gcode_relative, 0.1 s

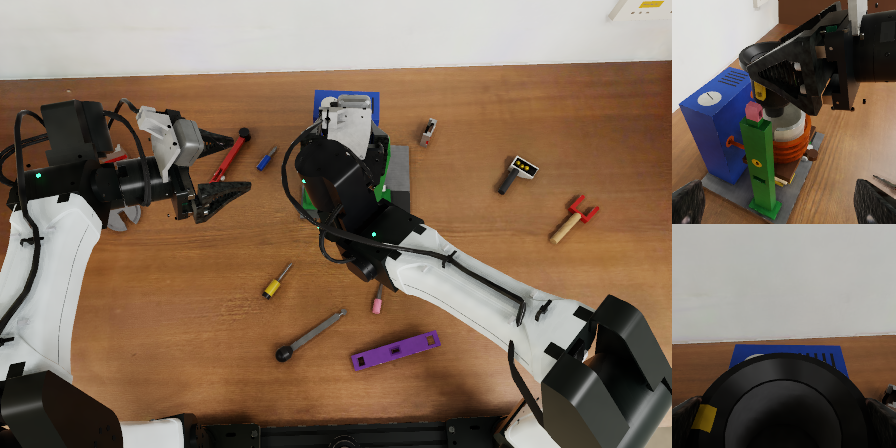R 440 1 251, 96 -6 -28, -6 -100 -1, 71. L 371 158 265, 35 -89 -31, -93 -37 1, 76. Camera 70 30 787, 37 -2 -93, -3 -100 1

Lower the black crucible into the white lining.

T1 G91 G1 X-0.2 Y0.2 Z-3.2 A0.0 B0.0 C0.0 S30.3
T2 G91 G1 X0.0 Y0.0 Z0.0 A0.0 B0.0 C0.0 S76.4
